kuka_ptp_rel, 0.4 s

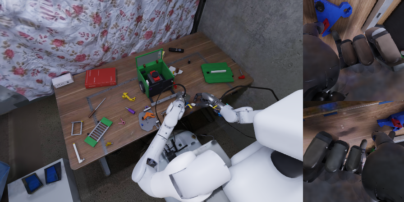R joints -87 -62 -28 -145 6 -48 -42, 368 -170 47, 30 40 -87, -78 63 3, 16, tips -59 -148 230, -59 -174 228, -25 -142 141, -5 -144 132, 11 -151 128. L joints 46 33 51 -120 68 -1 -38, 376 -94 36, 0 -1 -100, 87 -49 1, 20, tips -68 149 214, -69 181 218, -35 149 126, -22 154 116, -3 163 109. Camera 30 341 963, 46 -23 -86, -45 -89 0

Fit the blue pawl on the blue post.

R: GRIP(19.0)
L: PTP_REL {A1 0.10, A2 -0.08, A3 0.35, A4 1.31, A5 0.28, A6 -0.22, A7 1.28}
L: GRIP(19.3)
